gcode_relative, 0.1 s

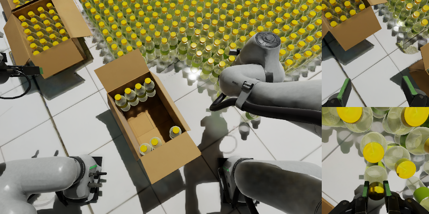R 384 -330 166, 0 0 -100, -11 -99 0, 30. L 349 446 403, 48 1 -88, 1 -100 0, 91. Camera 59 -45 929, 28 4 -96, 1 -100 -4

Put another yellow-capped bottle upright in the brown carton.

T1 G91 G1 X-1.6 Y1.7 Z13.4 A0.0 B-0.2 C0.2 S0.0
